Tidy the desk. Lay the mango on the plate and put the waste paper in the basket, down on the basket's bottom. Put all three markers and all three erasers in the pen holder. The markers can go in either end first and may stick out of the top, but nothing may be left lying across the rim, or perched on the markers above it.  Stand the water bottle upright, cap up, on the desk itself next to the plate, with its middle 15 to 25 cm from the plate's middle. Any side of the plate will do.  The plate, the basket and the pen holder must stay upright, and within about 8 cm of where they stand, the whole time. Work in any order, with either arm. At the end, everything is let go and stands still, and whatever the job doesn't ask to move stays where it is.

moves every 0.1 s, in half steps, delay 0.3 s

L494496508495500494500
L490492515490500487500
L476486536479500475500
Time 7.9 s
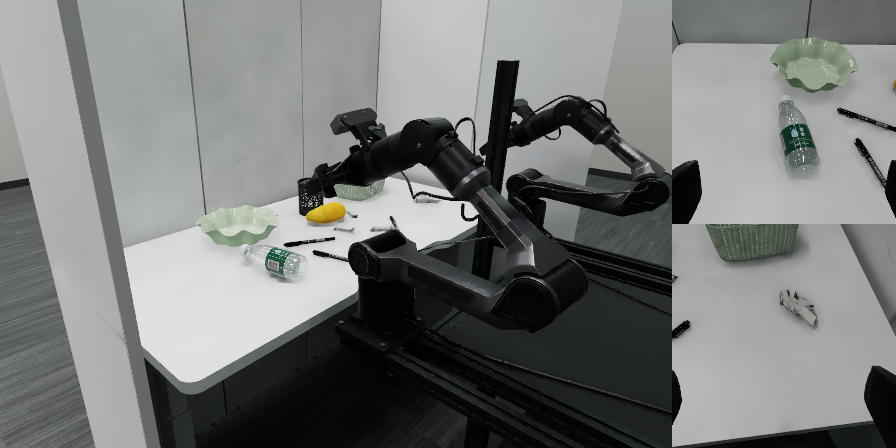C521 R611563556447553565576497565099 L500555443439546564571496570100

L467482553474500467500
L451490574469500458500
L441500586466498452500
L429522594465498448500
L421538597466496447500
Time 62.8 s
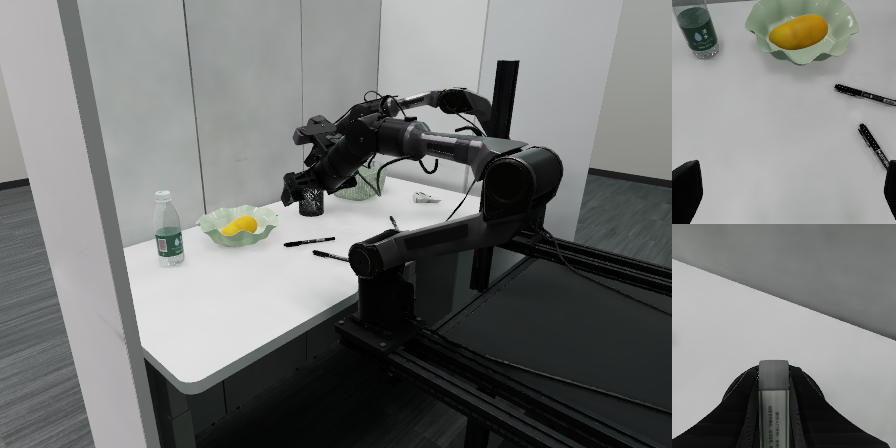C521 R481581586428565525533500594015 L488567461451563560577500564098

R494538500
R494526503
R494518503
R496504501501500504514
R497496503501500504511
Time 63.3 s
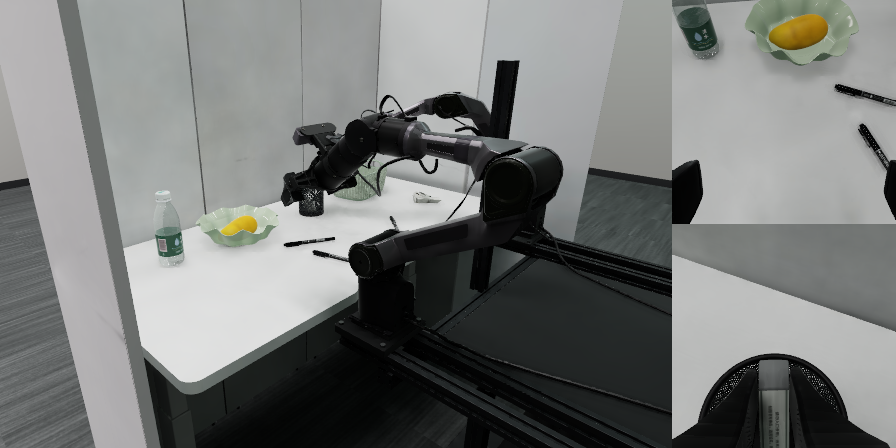C521 R479592586426562526533500594015 L488567461451563560577500564098

R497490503501500504507
R497490503
R497490503
R497490503
R497490503
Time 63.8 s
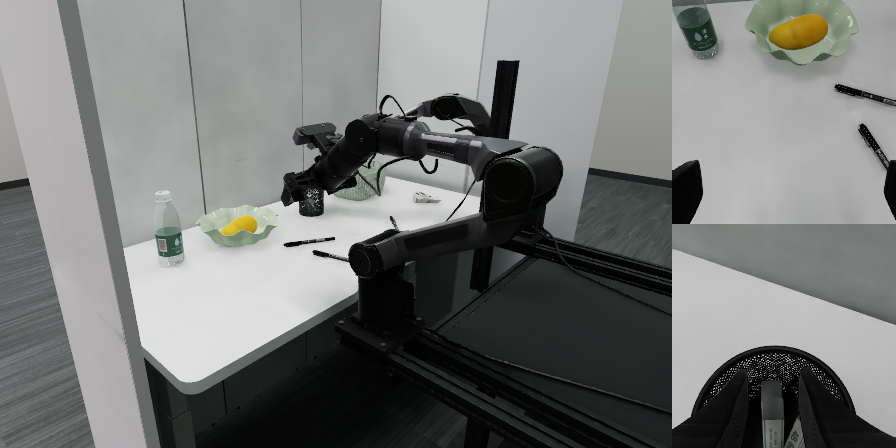C521 R479595586426562526532500595025 L488567461451563560577500564098

R497490503
R497490503
R497490503
R497492503
R499494501
R501496501
R501496501
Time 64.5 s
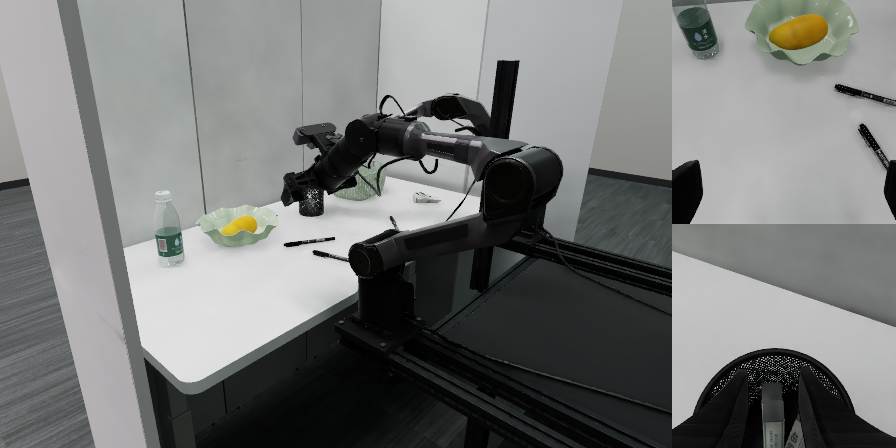C521 R479595586425561526532500595025 L488567461451563560577500564098

hold
R500496503
R500496503
R501496501
R501494501
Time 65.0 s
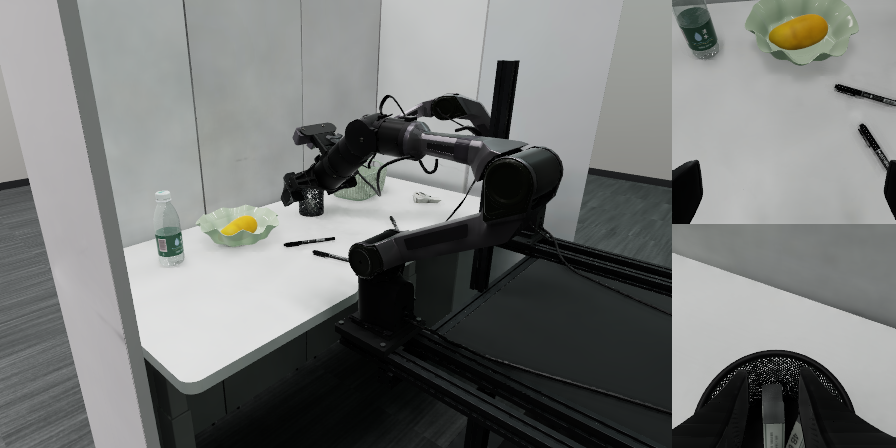C521 R479595586425561526532500595025 L488567461451563560577500564098

R500496503
R500496503
R507480499
R516466496
R531438495
R541414494500502500500
R576426525505502485505
R605450555508504471505
R633488586511502456516
R649516596511500448514
R657532591509498445520
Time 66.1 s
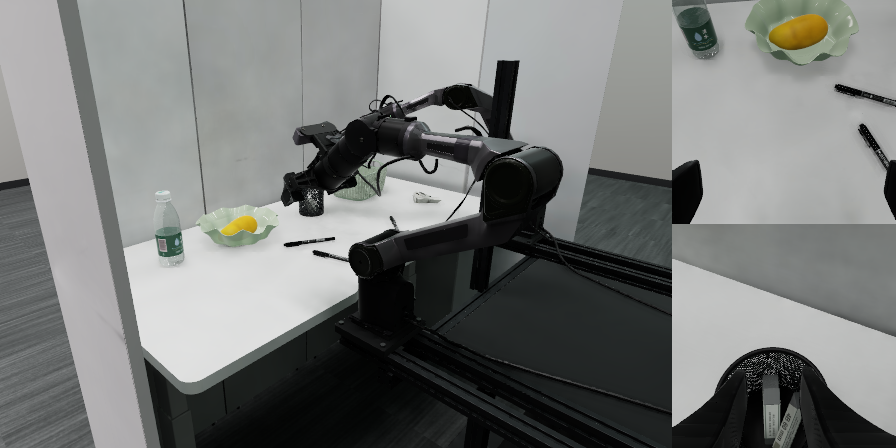C521 R486583586427563526533499594028 L488567461451563560577500564098

R662538581503496445514
R665538567499494446519
R670538557496492446513
R674536545489490447517
R677534533484488449512
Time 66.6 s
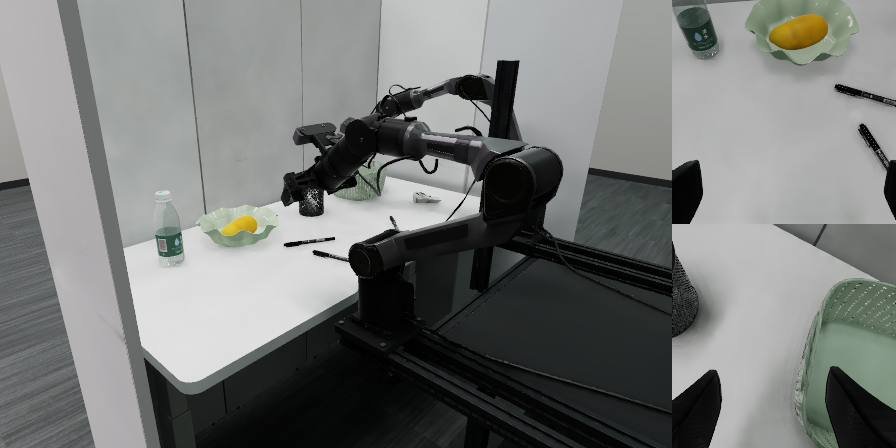C521 R516587605452582529529484594059 L488567461451563560577500564098

R682532518479486451506
R682530504476486454500
R673526488473486460500
R662522479471486464500
R627514474474488472500
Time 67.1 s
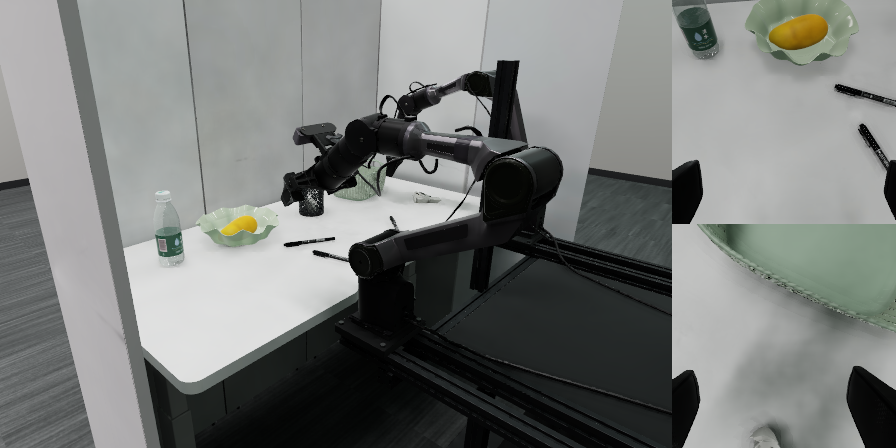C521 R552595614481596518517485597079 L488567461451563560577500564098

R598508473478490480500
R559500480486494488500
R530496485493496493500
R516494491
R512494492
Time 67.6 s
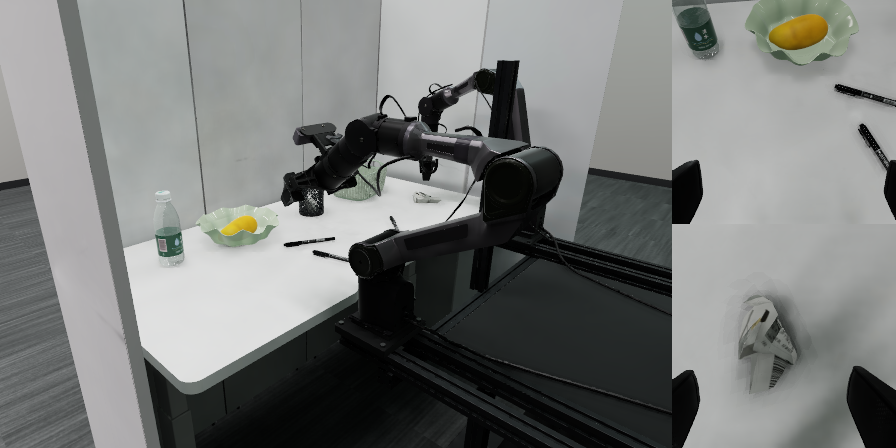C521 R578599612498600501508499600079 L488567461451563560577500564098

R509494492
R509494492
R510494493
R510494493
R509494492
R509494492
R510494493
R510494493
R509494492
R506508495497510497500
R503522497497520497500
R500548500499526499500
R500572500497528497500
R501580499497518497500
R503578497497510497500
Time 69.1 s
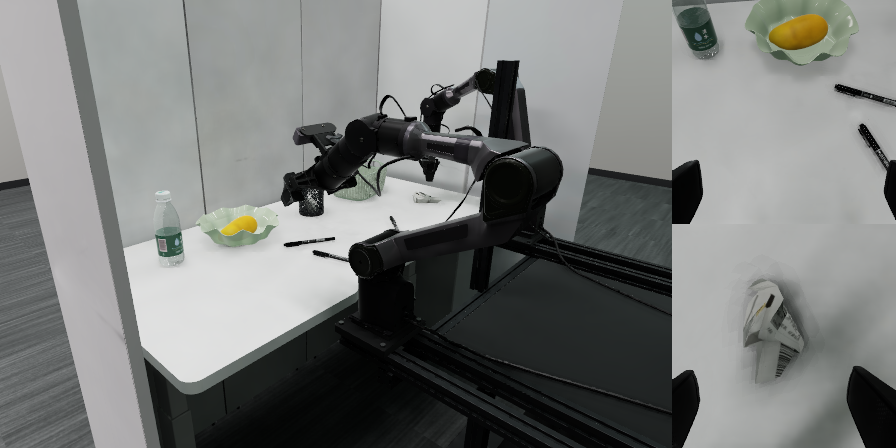C521 R580600612499600499512501599079 L488567461451563560577500564099

R503566497
R503558497
R504546496
R504538496
R504520496500502497495
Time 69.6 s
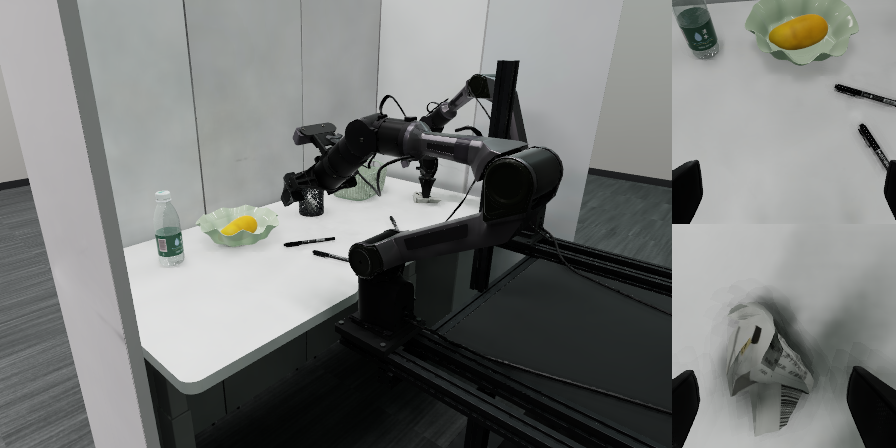C521 R579615612499600498522502598079 L488567461451563560577500564099

R504508496499500496495
R506502495497500497492
R506502495497500497492
R504502493497500497492
R504502493497500497492
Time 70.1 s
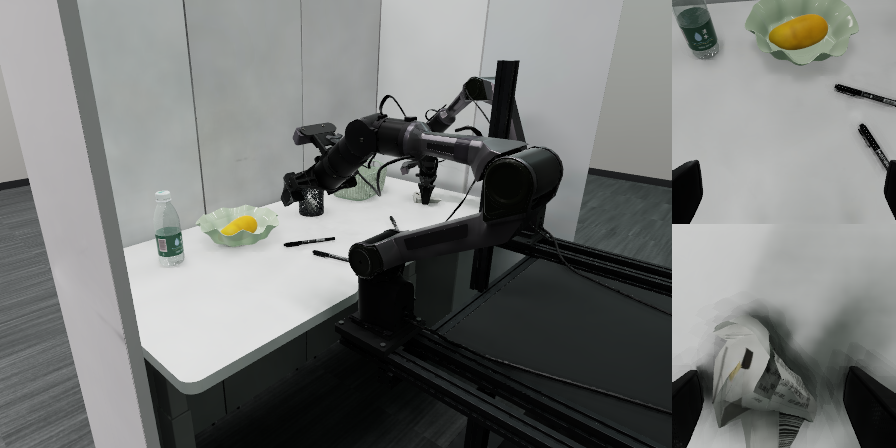C521 R579620612499600499523501597074 L488567461451563560577500564099

R504502493497500497492
R504502493497500497492
R506502495497500497492
R504502493497500497492
R504502496499500499492
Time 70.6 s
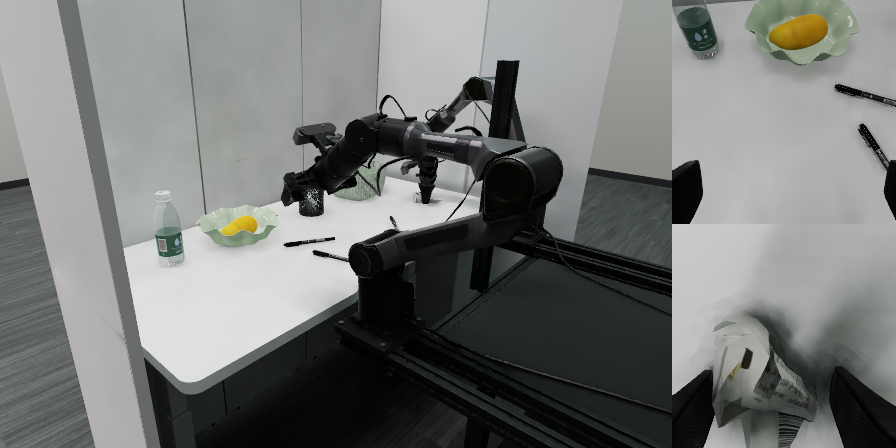C521 R579620612499600499523501597058 L488567461451563560577500564099

R504502496499500499492
R504502496499500499492
R503502494497500497492
R503502494497500497492
R504502496497500497492
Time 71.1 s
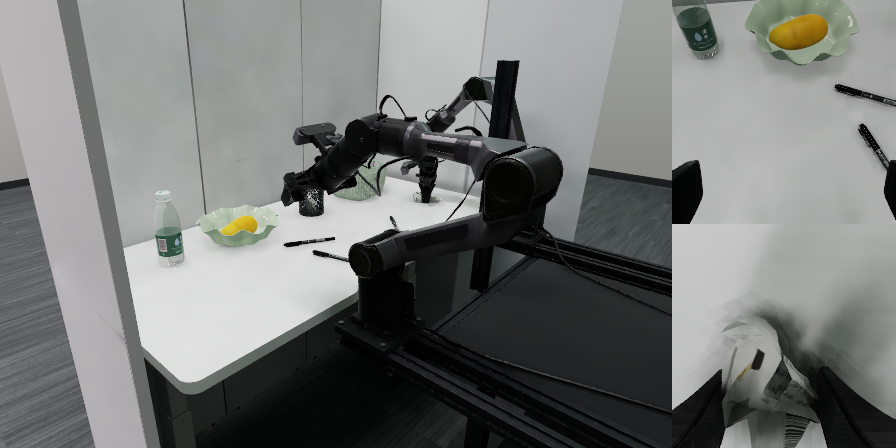C521 R579620612499600499523501597043 L488567461451563560577500564099

R503502497499500499492
R503502497499500499495
R503502497499500499495
R504502496499500499506
R504484496
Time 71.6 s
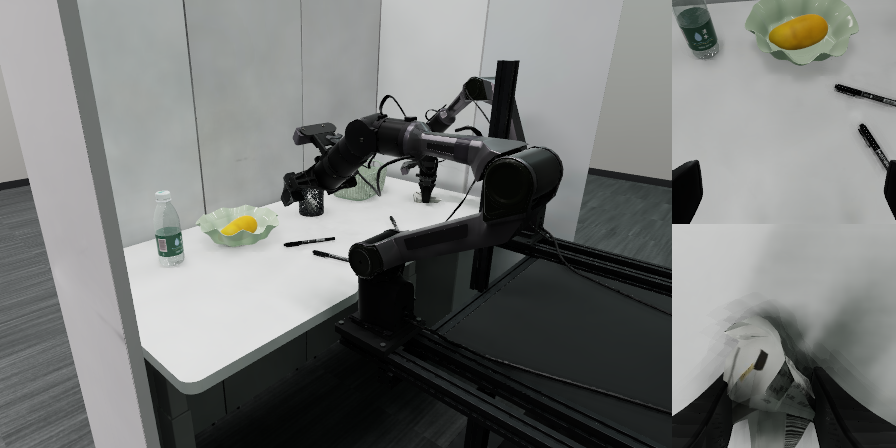C521 R579620612499600499523501597038 L488567461451563560577500564099

R504464496
R491436505501502499500
R478408521506502503500
R443392548514506509500
R416390566521508513500
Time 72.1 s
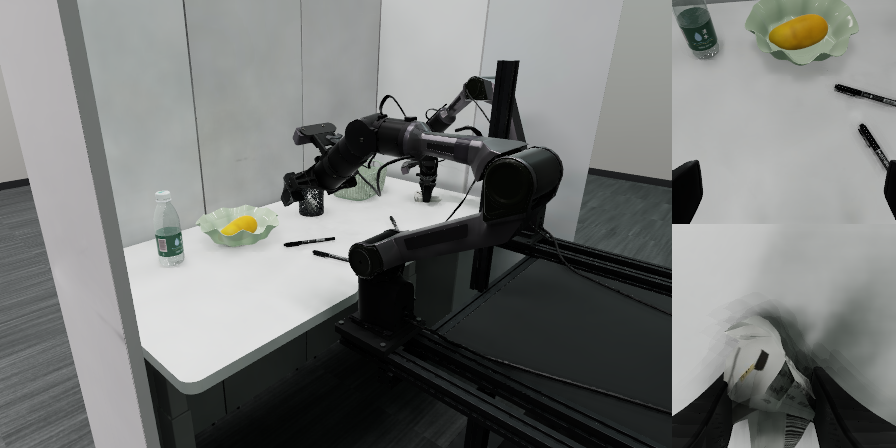C521 R580618611500600498523502597038 L488567461451563560577500564099

R392390572526510519500
R379398570526510522500
R371408561523512525500
R364414554522512526500
R359430543519512529500
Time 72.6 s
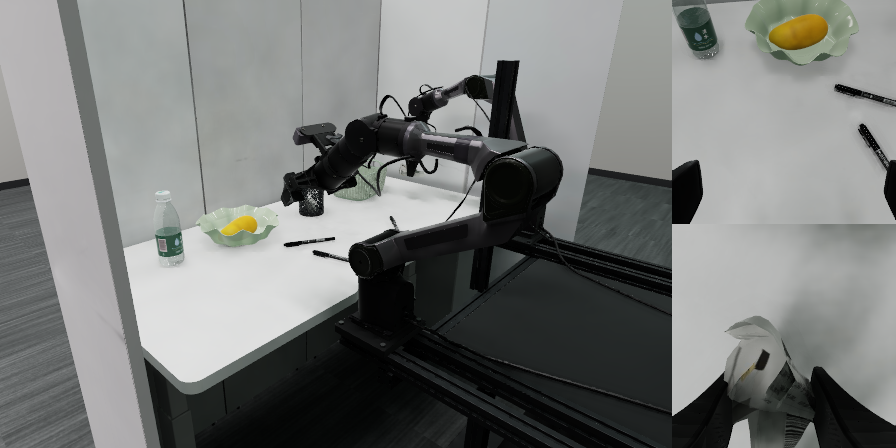C521 R564597624491599512527490596038 L488567461451563560577500564099

R355444536518512530500
R373494523509512524500
R392540514502510517500
R432578507496508507500
R460594507494504500500
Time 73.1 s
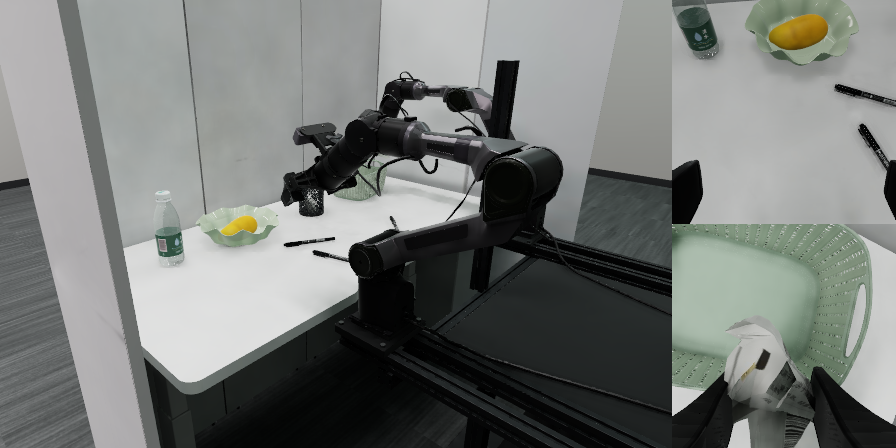C521 R535583636474592529537482591038 L488567461451563560577500564099

R479588509
R484576512
R486562511
R488556511
R491546508
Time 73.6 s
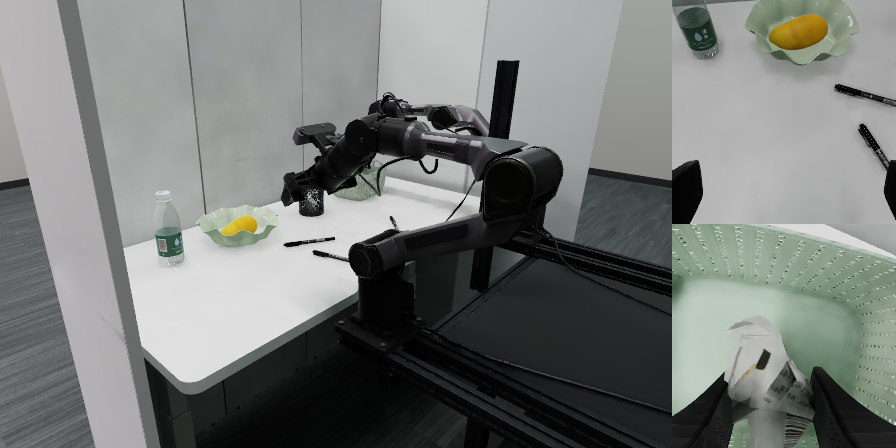C521 R524601637473592527540486590038 L488567461451563560577500564099

R493536507
R494520505
R496508504
hold
R497496503
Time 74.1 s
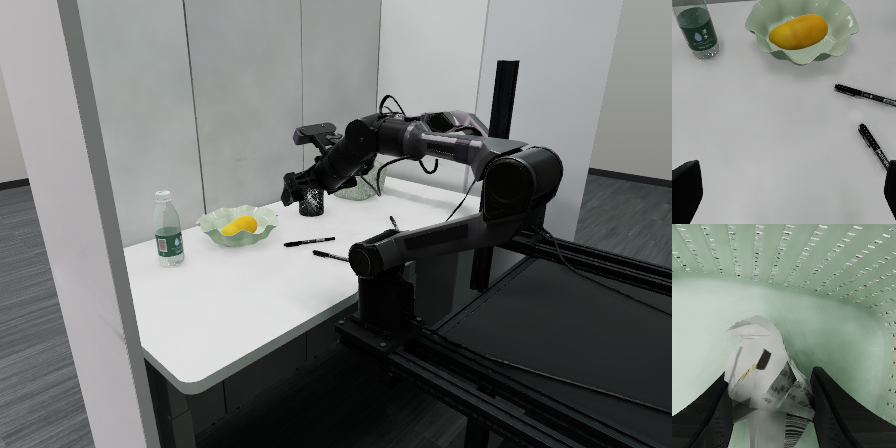C521 R523611638472592527540486590038 L488567461451563560577500564099

R497496503
R499496501
R499496501
hold
hold
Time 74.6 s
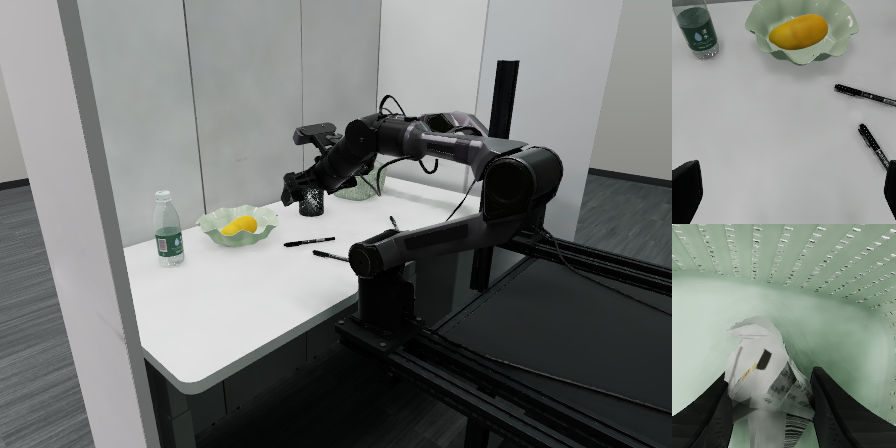C521 R523612638472592527541485590038 L488567461451563560577500564099

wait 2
R499498501501502501528
R500498500501500501528
R499498499501500501516
R499494499
R497490500
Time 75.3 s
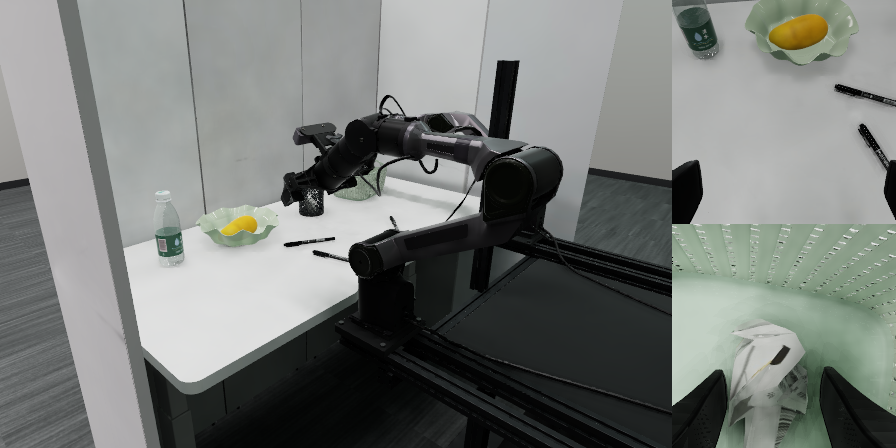C521 R523613638472592528541485590056 L488567461451563560577500564099

R499488501
R497486503
R499470499
R502454496
R507426490
R513404485
R514380468497506503500
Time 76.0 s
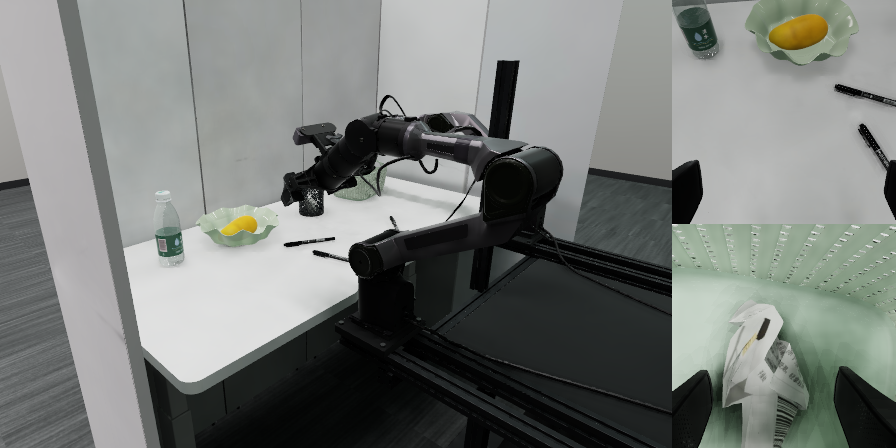C521 R523613638472592528541485590065 L488567461451563560577500564099

R514368451493510504500
R511396404474528505495
R508430366462544506495
R512480338449558501492
R516516328445564497492
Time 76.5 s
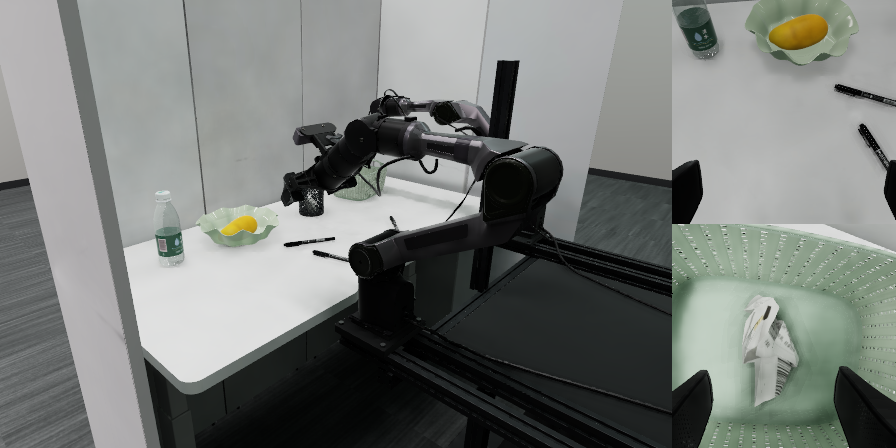C521 R525594633472592527545487588064 L488567461451563560577500564099

R529538330448568491492
R539544334452570487492
R551544342457570483492
R557544347462570481492
R562542362469564479492
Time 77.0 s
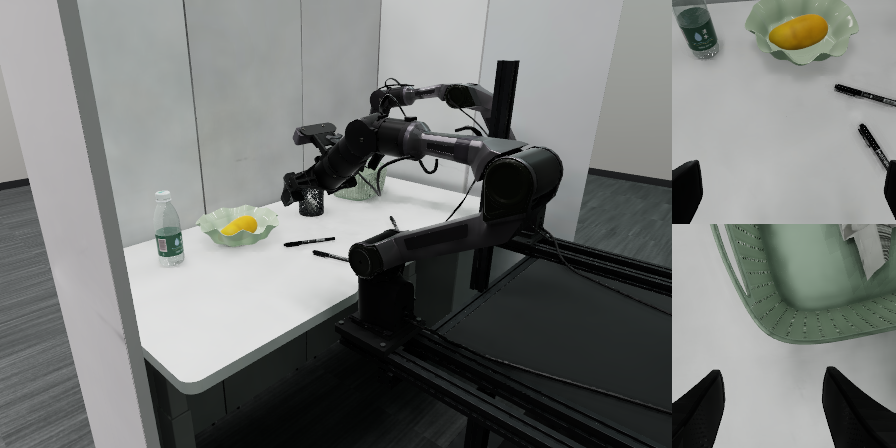C521 R529592602483598508578508562050 L488567461451563560577500564099

R563538374474560478493
R554528405481546482500
R542518430488536487500
R522506460495520494500
R509498480496510498500
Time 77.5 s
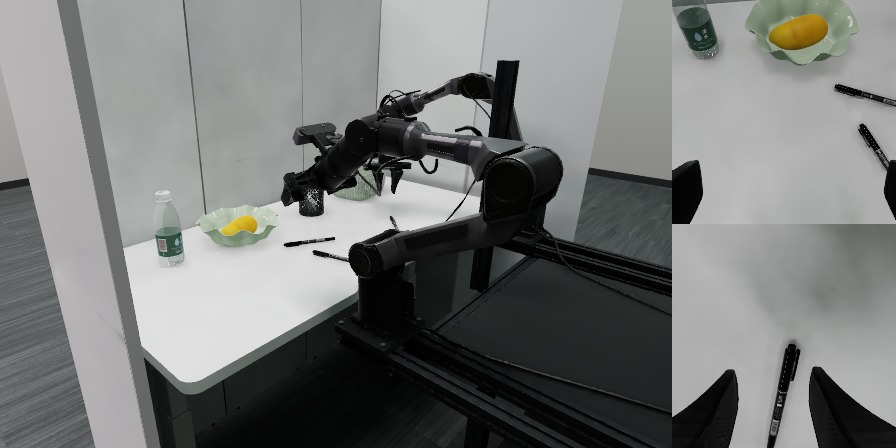C521 R543602573500599490598502520036 L488567461451563560577500564099

R502494490
R500494494
R500494494
R500494494
R500494494
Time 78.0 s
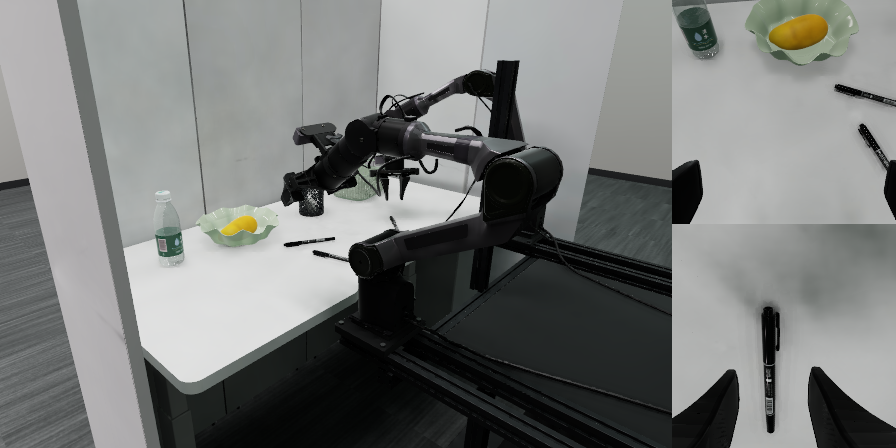C521 R547604567503599487600498508036 L488567461451563560577500564099

R502494496
R500494494
R502496496
R500496497
R500496497
R502496496
R500496497
R500496497
R500496497
R500496497
R500496497
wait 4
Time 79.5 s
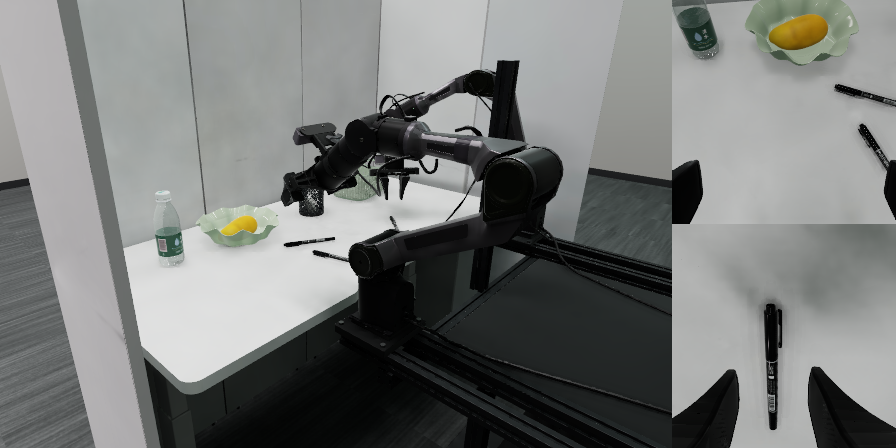C521 R546603566502599486600499508036 L488567461451563560577500564099

hold
R500522497
R496542496
R495564494
R492582491
R495582491
R499574493
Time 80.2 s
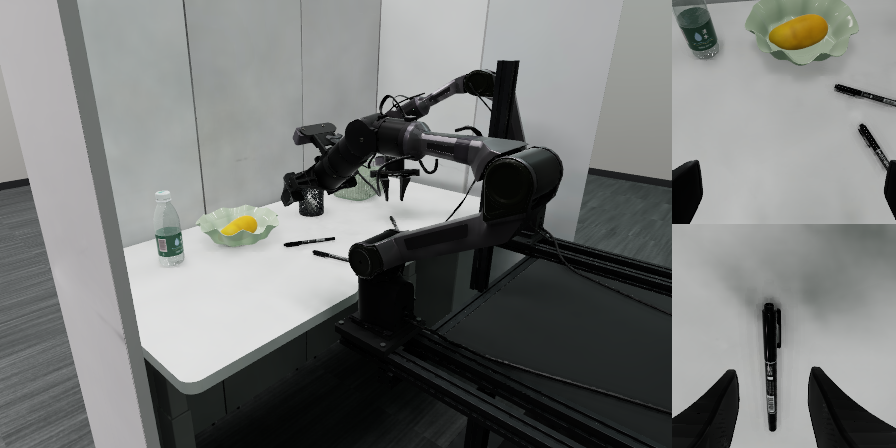C521 R546605566502599486600499507036 L488567461451563560577500564099

R499558496
R499548496
R500532494499498499464
R502520496499498499464
R502512496500498497480
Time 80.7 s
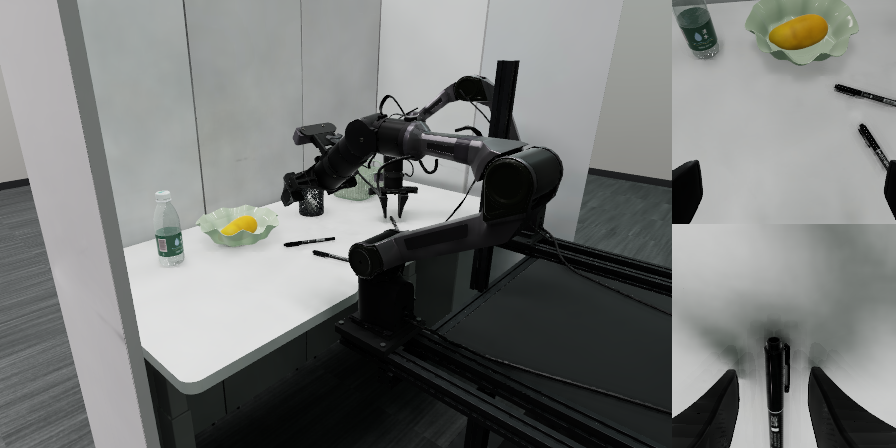C521 R546618565502599487600499507036 L488567461451563560577500564099

R502508496500498497490
R502508496500498497490
R503508497499498499490
R503508497
R503508497
